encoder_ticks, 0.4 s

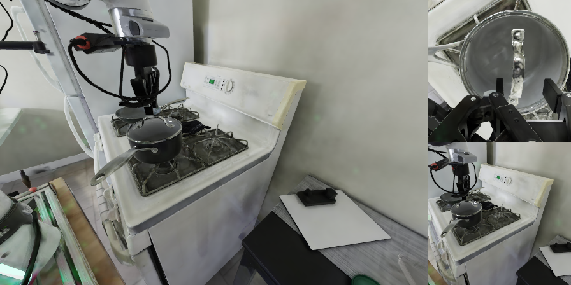R joints -7 -32 6 -152 4 122 41, 373 -4 199, 3 1 -100, 72 69 3, 51. Camera 151 -411 353, 68 51 -53, 62 -78 5
1966,1681,2116,315,2092,3440,2518,51

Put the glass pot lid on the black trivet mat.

1964,1718,2124,304,2085,3478,2502,50
